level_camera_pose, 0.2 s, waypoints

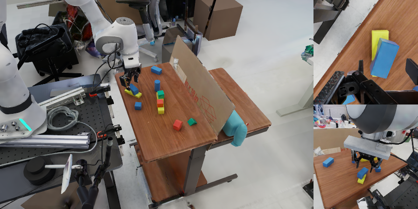R -130 774 857, 0 100 1, 53 0 85, 66. Camera 837, 0 73 68, 100 1 0
R468694464500600501553500585066

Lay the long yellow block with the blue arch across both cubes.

R468696464499600501553500585066
